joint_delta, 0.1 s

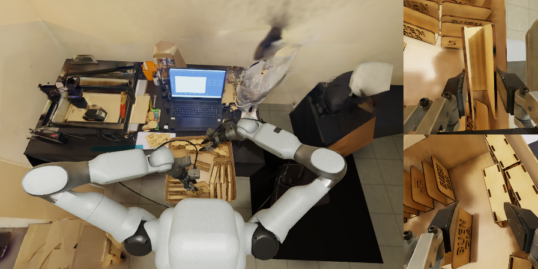R joints -125 -48 78 100 95 -24 -40, 419 10 154, -12 69 -72, 92 -19 -33, 51. L joints 100 43 -73 -135 -104 40 27, 195 28 181, -24 -44 -87, -94 -12 32, 29. Camera 71 13 1158, 39 0 -92, 3 -100 2

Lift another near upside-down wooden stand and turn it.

R521475483495493503500502 L469550502493473489481490
